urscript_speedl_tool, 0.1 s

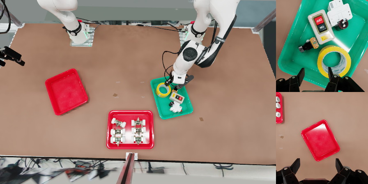R -574 492 300, 2 100 -4, -100 2 -1, 89. L 244 833 356, 0 100 0, -78 0 -62, 62. Camera 936, 0 95 32, 100 0 0

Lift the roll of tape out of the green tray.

speedl(in_tool([0.000, 0.000, 0.000, 0.00, 0.00, 0.00]), a=5) # right
rq_move(0) # right
speedl(in_tool([0.009, 0.027, 0.062, 0.00, 0.00, 0.00]), a=5) # left
rq_move(76) # left
